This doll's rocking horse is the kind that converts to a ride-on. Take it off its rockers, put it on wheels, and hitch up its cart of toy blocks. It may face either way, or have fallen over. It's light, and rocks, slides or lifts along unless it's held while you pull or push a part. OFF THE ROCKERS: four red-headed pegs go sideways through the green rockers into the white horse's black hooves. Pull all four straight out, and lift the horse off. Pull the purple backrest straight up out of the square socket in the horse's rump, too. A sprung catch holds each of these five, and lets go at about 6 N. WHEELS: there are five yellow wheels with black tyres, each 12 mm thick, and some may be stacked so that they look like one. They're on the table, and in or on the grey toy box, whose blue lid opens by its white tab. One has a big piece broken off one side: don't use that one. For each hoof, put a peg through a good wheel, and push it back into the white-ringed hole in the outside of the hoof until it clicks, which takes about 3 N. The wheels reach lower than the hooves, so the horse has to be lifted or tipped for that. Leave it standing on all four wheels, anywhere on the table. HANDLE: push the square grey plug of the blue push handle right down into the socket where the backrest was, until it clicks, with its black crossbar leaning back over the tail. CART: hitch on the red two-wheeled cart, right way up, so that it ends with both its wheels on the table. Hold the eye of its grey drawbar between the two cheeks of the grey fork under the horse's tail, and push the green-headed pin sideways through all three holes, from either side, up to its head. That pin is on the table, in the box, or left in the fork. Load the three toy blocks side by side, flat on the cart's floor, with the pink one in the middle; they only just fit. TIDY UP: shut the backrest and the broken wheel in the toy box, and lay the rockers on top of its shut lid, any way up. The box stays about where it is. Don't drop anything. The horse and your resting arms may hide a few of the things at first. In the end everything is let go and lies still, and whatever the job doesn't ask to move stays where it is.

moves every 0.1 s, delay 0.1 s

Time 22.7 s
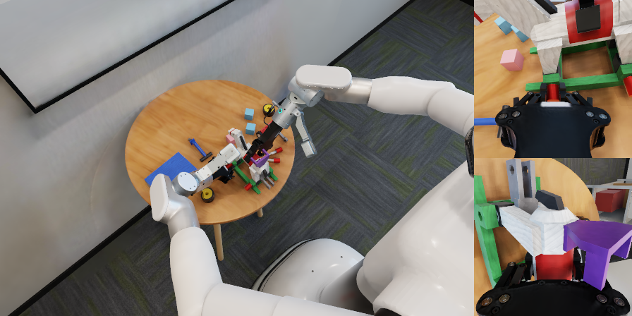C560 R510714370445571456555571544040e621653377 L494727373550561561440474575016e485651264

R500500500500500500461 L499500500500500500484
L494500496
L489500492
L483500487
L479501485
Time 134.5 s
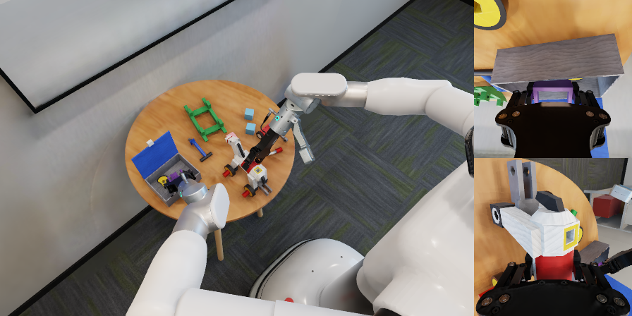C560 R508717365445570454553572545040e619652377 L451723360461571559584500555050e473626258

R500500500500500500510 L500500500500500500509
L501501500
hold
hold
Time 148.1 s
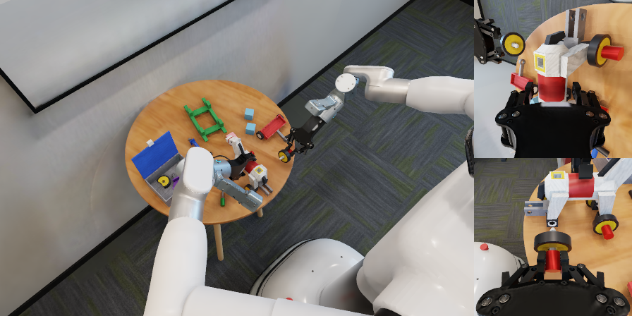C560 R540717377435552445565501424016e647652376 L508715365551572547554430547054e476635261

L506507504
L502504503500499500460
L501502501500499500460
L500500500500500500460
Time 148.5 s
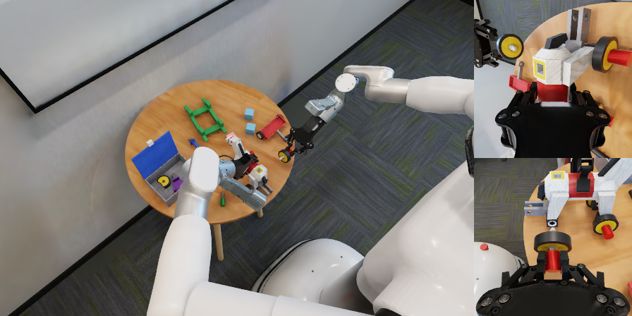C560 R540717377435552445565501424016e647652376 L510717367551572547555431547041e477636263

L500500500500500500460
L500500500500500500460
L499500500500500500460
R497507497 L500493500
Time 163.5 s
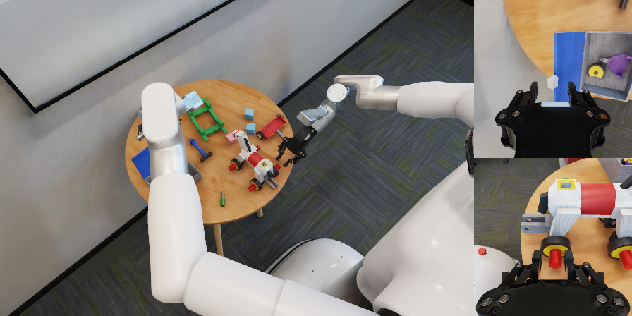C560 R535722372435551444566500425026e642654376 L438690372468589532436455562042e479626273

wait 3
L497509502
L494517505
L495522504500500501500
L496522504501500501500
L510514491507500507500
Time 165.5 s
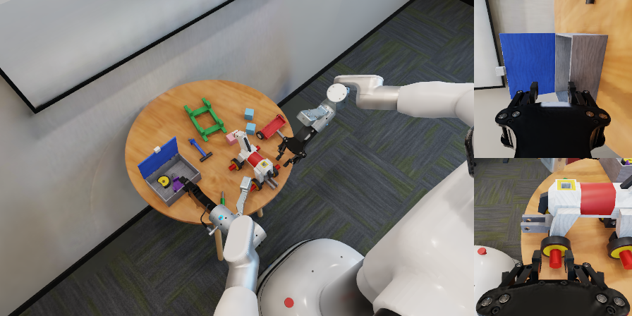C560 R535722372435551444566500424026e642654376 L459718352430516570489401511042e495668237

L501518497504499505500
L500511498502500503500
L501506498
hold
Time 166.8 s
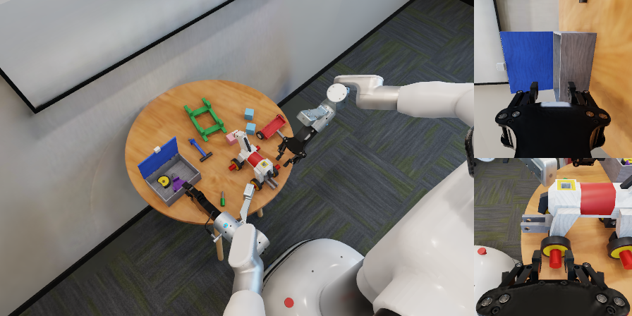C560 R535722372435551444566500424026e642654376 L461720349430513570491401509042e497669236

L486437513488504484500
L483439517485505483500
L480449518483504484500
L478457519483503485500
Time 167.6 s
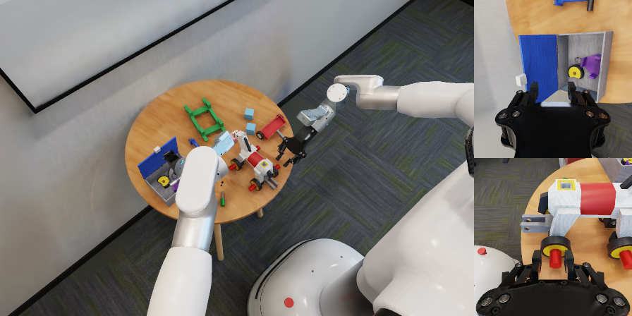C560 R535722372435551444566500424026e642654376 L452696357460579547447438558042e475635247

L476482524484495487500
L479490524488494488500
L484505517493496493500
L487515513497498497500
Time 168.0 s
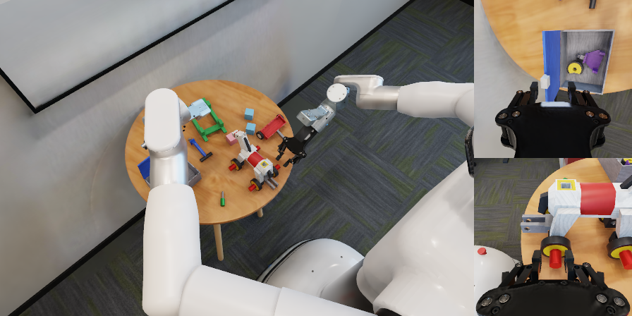C560 R535722372435551444566500424026e642654376 L443692365474593527435463566042e477626269

L493519507
L497517504
L500509502
L501504500e501496503
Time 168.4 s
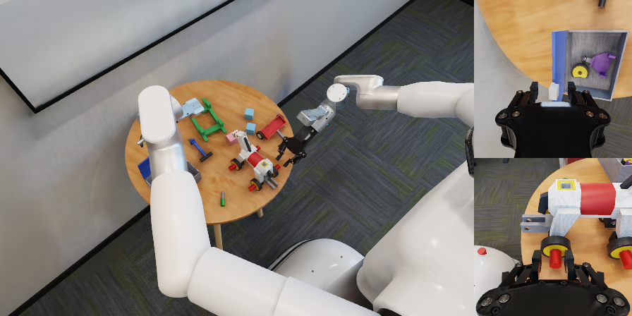C560 R535722372435551444566500424026e642654376 L440697368476594525433465566042e480627276

hold
L497497500
L498497501
L499498500
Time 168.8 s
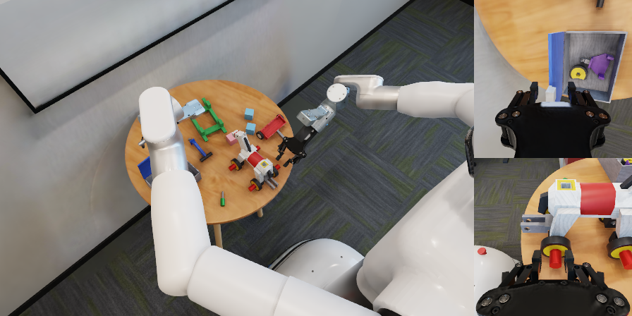C560 R535722372435551444566500424026e642654376 L441699368476594524433466566042e480627275

hold
L499498500
L499498500
L499498500
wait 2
L503500497503499504500
L507502493506499507500
L517509485511501512500
L522513479516501517500
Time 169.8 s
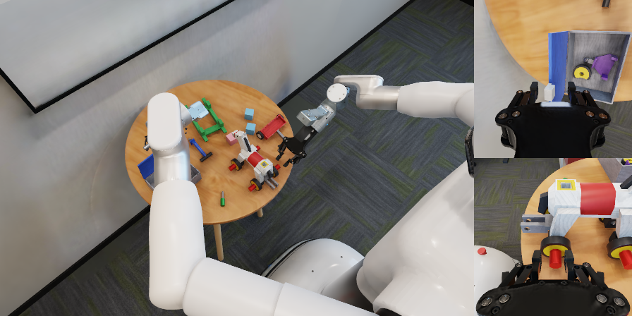C560 R535722372435551444566500424026e642654376 L442697367467589531436455562042e478629268

L527522474517502518500
L528527474517502517500
L527532475517501517500
L526535476516500517500
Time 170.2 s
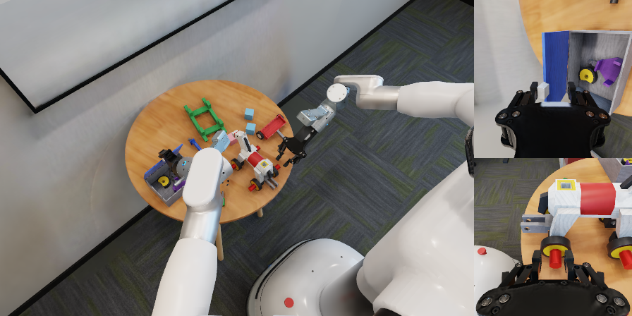C560 R535722372435551444566500424026e642654376 L449701360445563554455423544042e477642248

L525539477515500516500
L523540479515501515500
L519539483512500512500
L514536486509499510500
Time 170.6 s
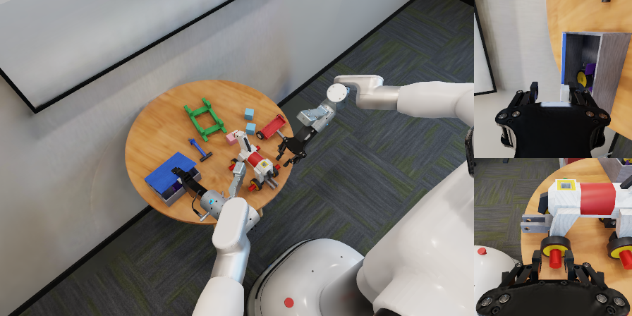C560 R535722372435551444566500424026e642654376 L456711354433531567478405522042e487659238

L509529492509500509500
L505527494508500508500
L503521495505499506500
L503516497503499504500
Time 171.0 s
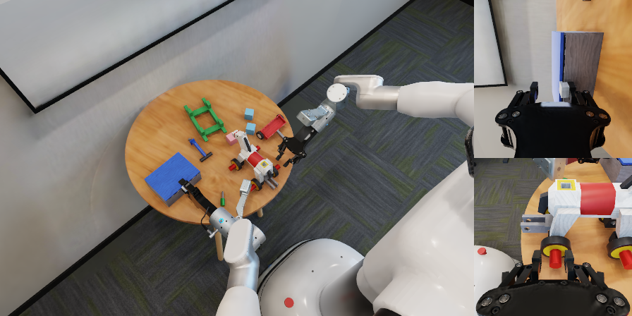C560 R535722372435551444566500424026e642654376 L458720351430512570492401509042e496669238

L502508500
L501505499
hold
hold
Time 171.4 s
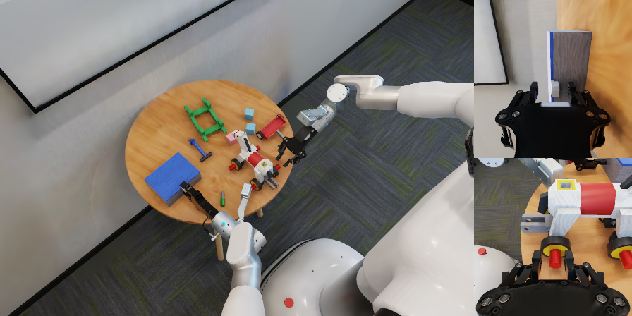C560 R535722372435551444566500424026e642654376 L458723351429509570494400506042e499672239

L501502500
L501502500
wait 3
L509499492
L517498484
L529487488506499488486
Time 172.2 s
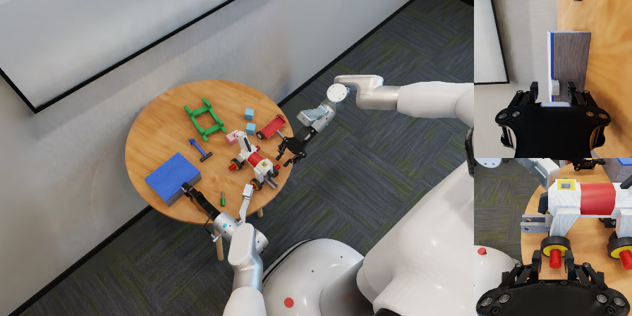C560 R535722372435551444566500424026e642654376 L461722349429508570494400506041e500672238

L537475496511497477486
L531474520517496469491
L522483537519495464500
L514488550521494463500
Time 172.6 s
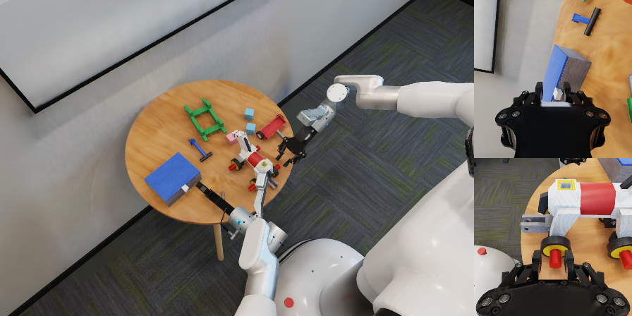C560 R535722372435551444566500424026e642654376 L472716351431522569460409489028e503673234

L510492556521494463500
L504498559520494463500
L500498563521494463500
L493507562518495468500
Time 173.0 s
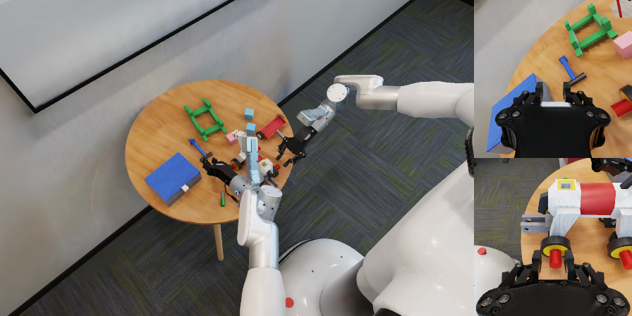C560 R535722372435551444566500424026e642654376 L477715374443538572421451463028e511679247

L487514561515495473500
L485516551511496480500
L486514542508497485500
L489510529505498490500
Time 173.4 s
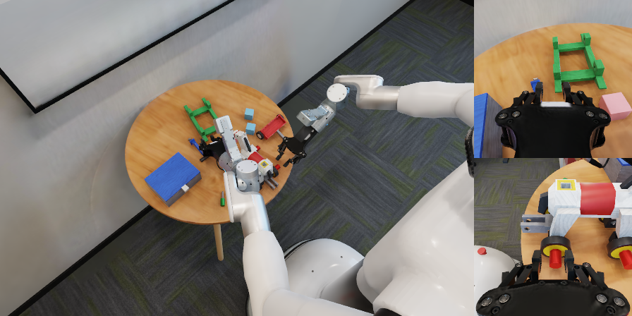C560 R535722372435551444566500424026e642654376 L474722396454543578412491453028e517678266

L492505520503499494500
L496501511501500497500
L498498504
L500497502
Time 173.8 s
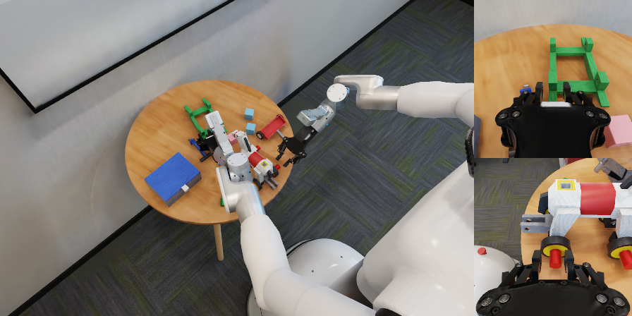C560 R535722372435551444566500424026e642654376 L471725402456544578413499451028e518674275

L500498501
L500498501
L500498501
L500498501
L500498501
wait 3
L496501505
L493503510
L493504512
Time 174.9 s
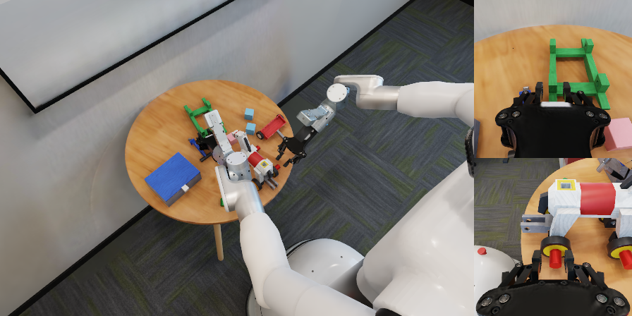C560 R535722372435551444566500424026e642654376 L471725404456544579412499452028e517673277

L493505512
L494504510
L495503508
L498501505500500500472
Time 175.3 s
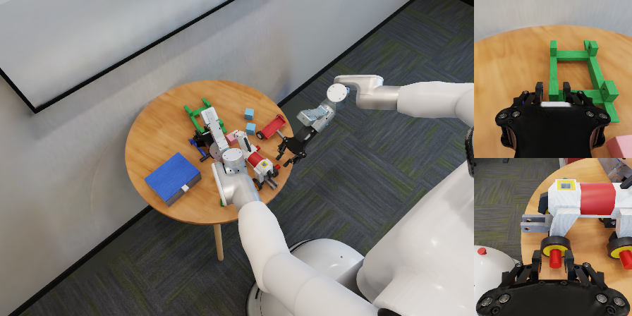C560 R535722372435551444566500424026e642654376 L468727408456544579412500452028e517669283

L499500502500500500472
L500500501500500500483
L500500500500500500489
L500500500500500500488
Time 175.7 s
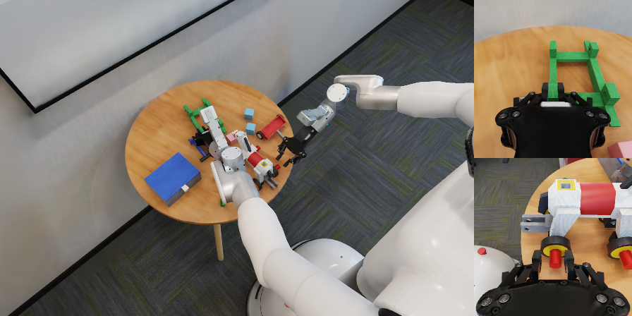C560 R535722372435551444566500424026e642654376 L468727409456544579412500452012e517667285

L500500500500500500488
L500491499
L500481498
L496469483501495501490e486514469
L492464467501491501490e486518459
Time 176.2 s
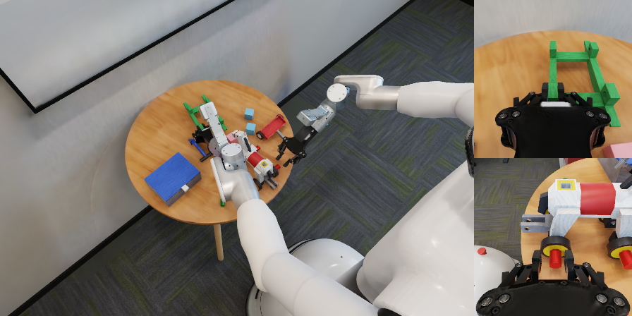C560 R535722372435551444566500424026e642654376 L467721408455544578413500450012e516669281

L492469453501490501490
L490475444501487500490
L488485437500485500490
L488490436500485500490
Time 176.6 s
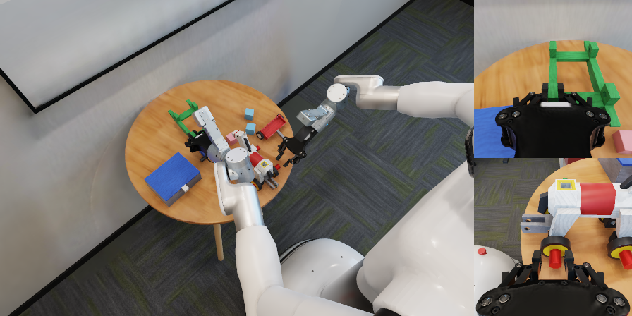C560 R535722372435551444566500424026e642654376 L462708389442543569424499435012e514677264

L488496435500485499490
L487499434500485499490
L489506439500486499490
L490511445500487499490
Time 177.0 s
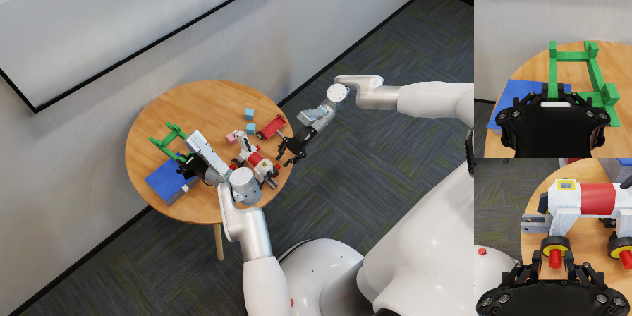C560 R535722372435551444566500424026e642654376 L456705363428543555440500420012e518682249

L493517459500490500490
L495519471500493500490
L499519484499497499490
L499518493
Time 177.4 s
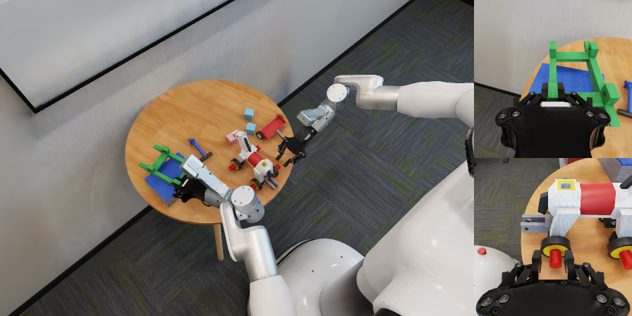C560 R535722372435551444566500424026e642654376 L453711349422543546450501414012e522683241

L499511498
L500505498
hold
hold
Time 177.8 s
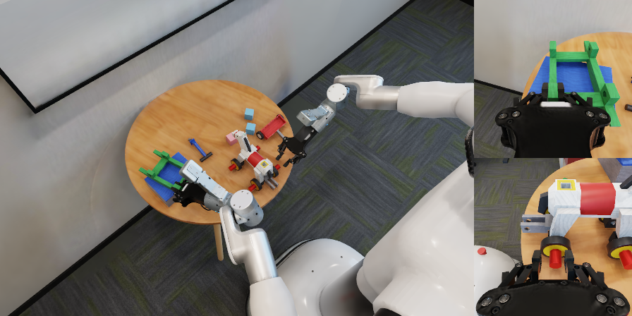C560 R535722372435551444566500424026e642654376 L453714348422544545450501413012e523684240

R497493501507498502532 L501501499500500501514
R495485501514496503532 L501501499500500501511
R490472500524491508521 L510496494500500500509
R486466500532487511505 L519491489
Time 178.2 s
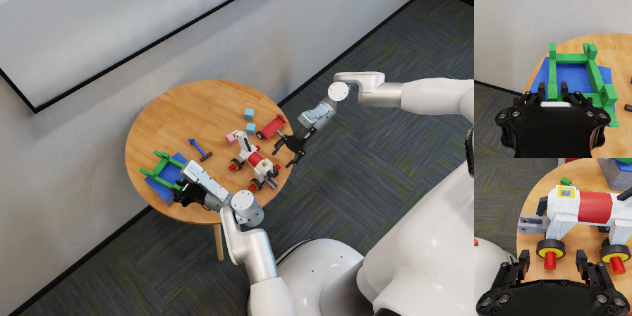C560 R533719373436557449568514428055e644651377 L453713348422543545450501413022e523684239

R483471499535483515500 L533482484
R483481499535480517500 L542476480
R484490498531475517500 L532463504500505499500
R483492498529471517500 L518455528500509500500
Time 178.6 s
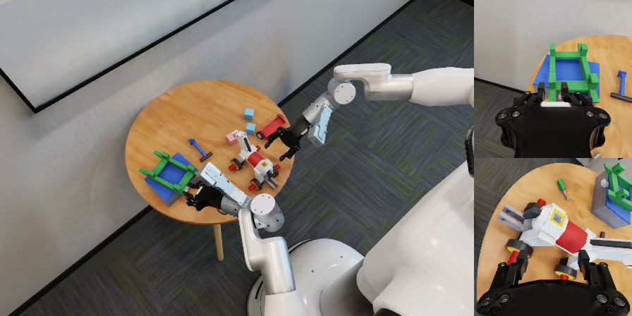C560 R527710374433565464575558467057e646645380 L466705342422544545449500414022e527684235

R482496500526470515500 L507458552502511502500
R482498499523468512500 L505473565502513501500
R483503500517472507500 L504497567501514501500
R485507501512477504500 L503511566501513502500
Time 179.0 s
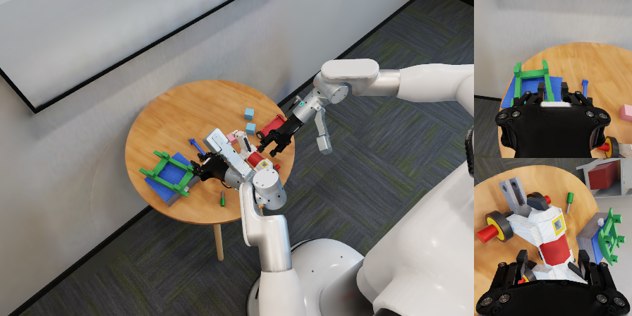C560 R521709374438567459563574524057e637644381 L470693363431543559435501424022e523683246

R489508501508484502500 L502537549500510501500
R492506500505490501500 L501552534500507501500
R496503500503495500500 L500565522498504501500
L501566519498504500500
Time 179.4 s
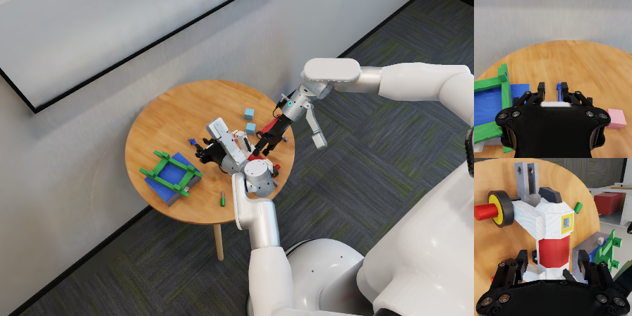C560 R517712374445570454553572545057e626644381 L471708381439541568426501433022e519681257

L493551521
L484536523
L484517521
Re499492503 L488508516
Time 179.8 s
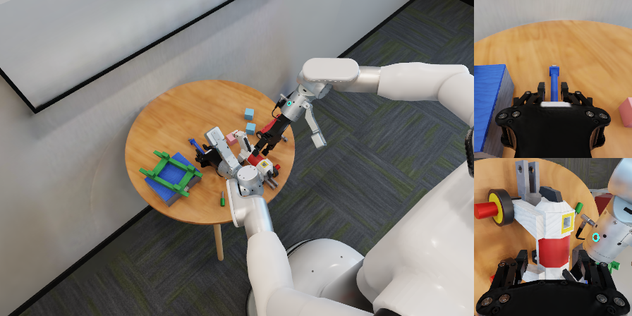C560 R517712374446570454553571546057e626644381 L468727389441542569424500435022e519678266

Re499492503 L494502509
L498500503
hold
hold
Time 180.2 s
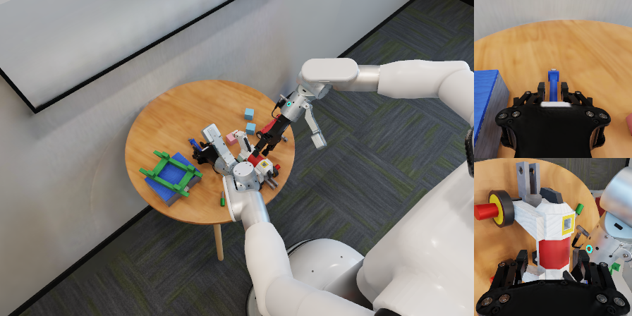C560 R517712374446570454553571546057e625643382 L466729392441542569424500435022e519676272

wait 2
R497504497 L497502505
R494508494 L494504509
R493511491500501500500 L491503511
R494512491 L490503511
R495511492 L492503509
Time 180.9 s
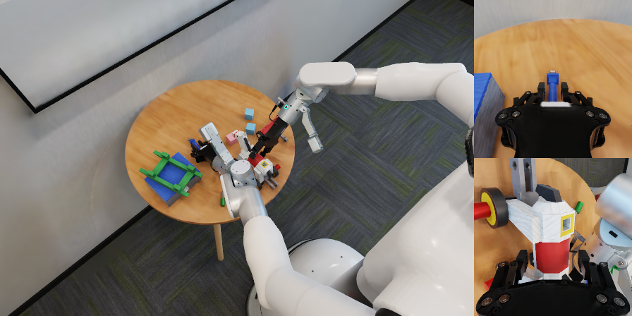C560 R514714372445570455554571545057e624644381 L464731395441542569424500435022e519674276

R496509494 L494502507
R498506497500500499460 L496501504500499500477
R500503498500500499460e497496501 L498499502500499500477
R500502499500500500460e498496501 L500499501500500500488
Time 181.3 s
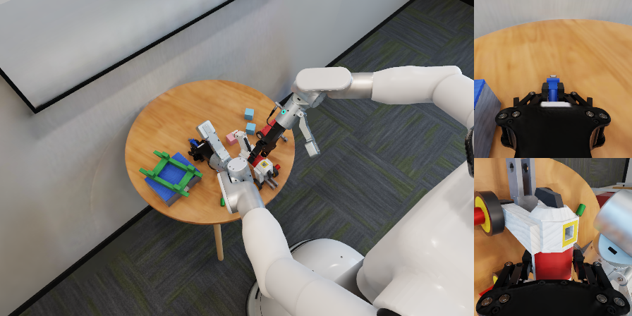C560 R513717370445570455554571545043e622645381 L462732398441542569424500435011e519671281

R501501500500499500461 L499500500500500500490
R501501500500499500461 L499500500500500500490
R501501500500500500461 L499500500500499500490
L499489500
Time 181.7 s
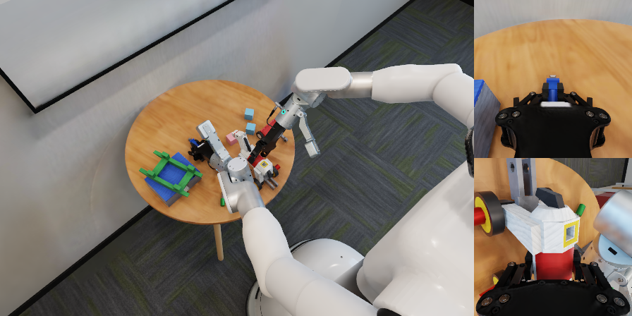C560 R513717371445570454554572545040e622644381 L462732398441542569424500435011e519671280

L500479500e488503487
L503468494500503498490e481507472
L507462488498506498490
L513454478498508494490
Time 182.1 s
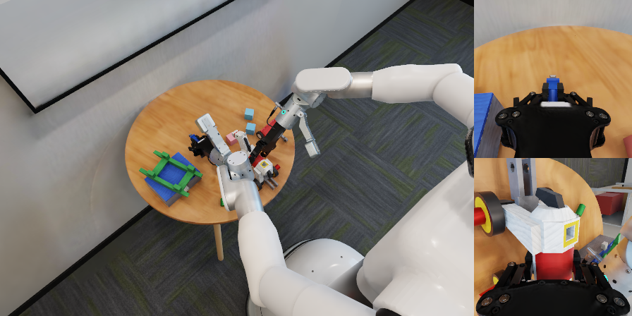C560 R513717370445570454554572545040e622644381 L463723397443544570423501437011e514672274

L521451471496511490490
R500493500501500499490 L526455461495515488490
R499484500e503487506 L530464455494517486490
R492469500510504499490 L532474449492519484490
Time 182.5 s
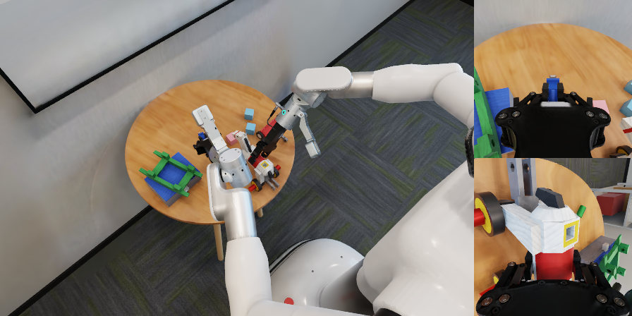C560 R513716370446571455555571545040e622643382 L474706385466558574413511452011e506674257

R485460501519509499490 L533479448492519484490
R481463494521509500490 L530485449492518485490
R482476492522509499490 L531490450492518484490e474477465
R482486492523510498490 L524497457493515487490e472473468
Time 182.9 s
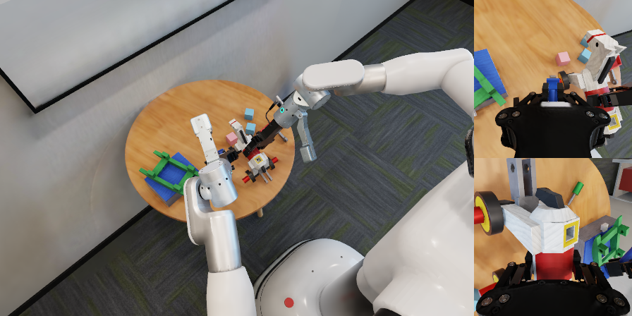C560 R509705372445581483565555552040e623636384 L490698364505570571408530476011e498671242

R481489490523510498490 L515503464493513492490
R481493490522509498490 L512505475495509494490
R481497490521508498490 L507504484497505496490
R484503492517506498490 L503503492498502498490e486482491
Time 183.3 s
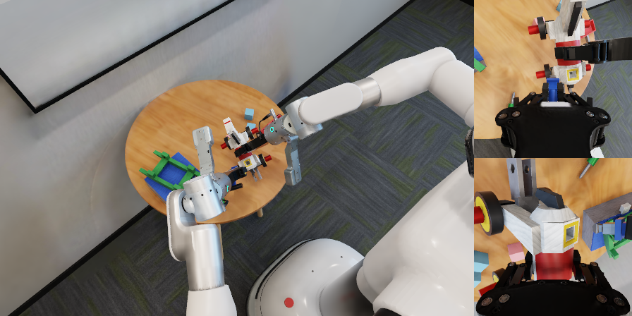C560 R503703371449584520576533555040e612635382 L498698352525573563409541489011e490663233

R486506493514505499490 L500502496e485480493
R491506498510504499490 L495501497
R493505497506502499490 L497500499
R495501500503501500490e490492497 Le494491498
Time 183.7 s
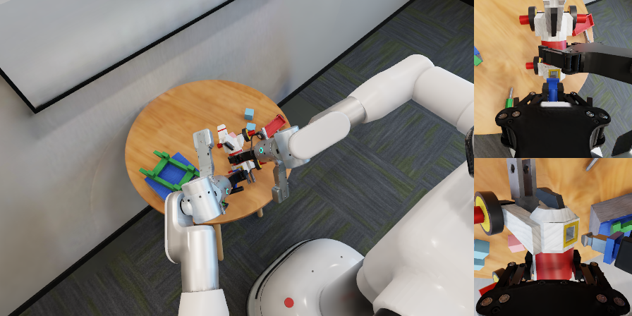C560 R499706368454580538581521554040e600636377 L498699350527574562410542489011e487658231

R497499500e494491500 Le494492498
R496495503 L497500499
R496495501
R497496501
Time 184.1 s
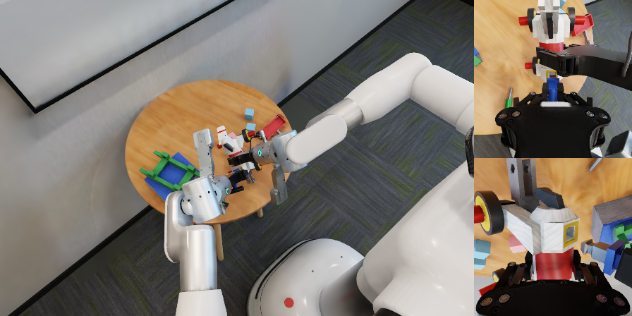C560 R499707368455580539582520554040e598634377 L499699350527574562410542489011e485656231

R497497501
R497497501
R497496501
R497496501
R497496501
R497496501
R497496501
R498498500
R498499500
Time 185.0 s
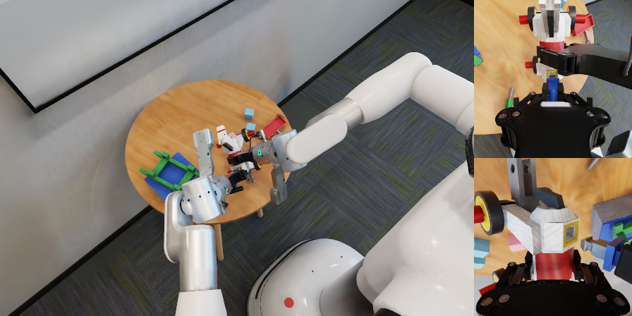C560 R498707369454580539582520554040e598634377 L498699350527574562410542489011e485656231

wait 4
L500503500500501499490
L500506500500501498490
L499507502
L501506505e494492502
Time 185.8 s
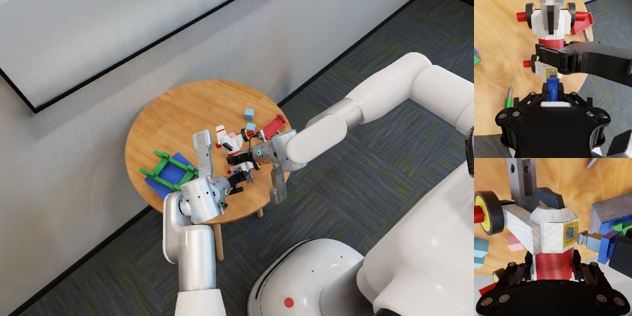C560 R498706369454580539582520554040e598634377 L498700350529574561410543490011e485656231

L503504506e492490502
L499504504
L499505504
L501503504
